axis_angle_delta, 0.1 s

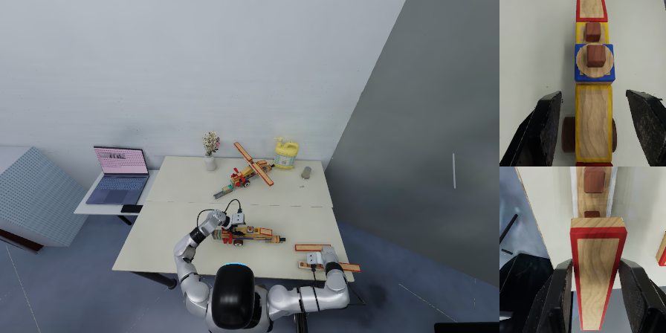R 180 -407 60, -2 -25 -97, 100 -8 0, 31. L 311 2 152, -2 -71 -70, -100 1 1, 51. Camera -57 -44 1066, 65 2 -76, 3 -100 -1

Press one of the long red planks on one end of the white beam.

right position: -0.2 -0.2 -0.6; rotation: -0.41 0.25 -0.88 0.7; gripper: 0.0
left position: 0.0 0.0 0.0; gripper: 5.1
